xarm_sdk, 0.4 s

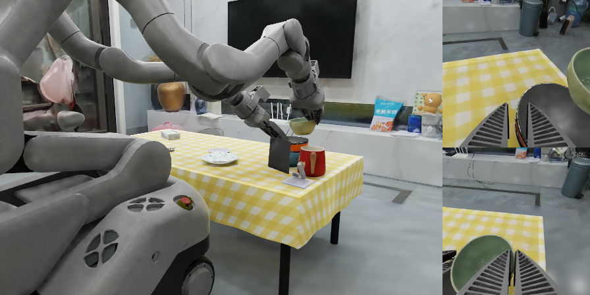R 663 -358 172, 76 13 -64, 17 -99 -1, 6. L 677 -219 90, 71 -32 -63, -34 -94 10, 28. Camera -444 -872 338, 75 63 -22, 65 -76 0
right.set_servo_cartesian([662.7, -357.6, 172.1, -179.1, -50.3, 8.9])
right.set_gripper_position(43)
left.set_servo_cartesian([677.0, -219.3, 90.3, 171.1, -50.4, -12.8])
left.set_gripper_position(200)

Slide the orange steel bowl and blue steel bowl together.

right.set_servo_cartesian([662.7, -357.7, 172.1, -179.2, -50.3, 9.0])
right.set_gripper_position(0)
left.set_servo_cartesian([675.8, -219.8, 89.9, 171.2, -50.3, -12.9])
left.set_gripper_position(0)
